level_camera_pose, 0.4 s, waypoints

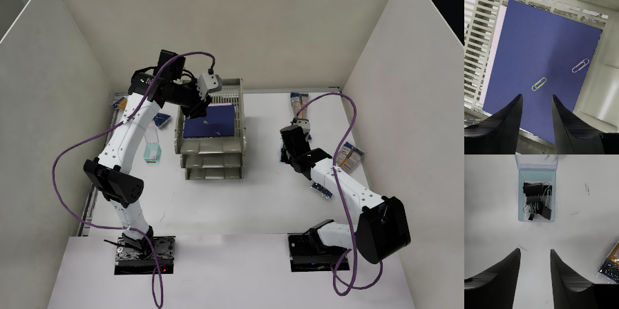R 212 827 481, 12 69 72, 99 -1 -15, 29. L -101 652 550, 63 70 35, 34 17 -93, 28. Camera 968, -1 86 50, 100 1 0
R553707370512569572599499485029 L475663388563570535534517407028

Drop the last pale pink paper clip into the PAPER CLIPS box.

L486676380568573505501505400028
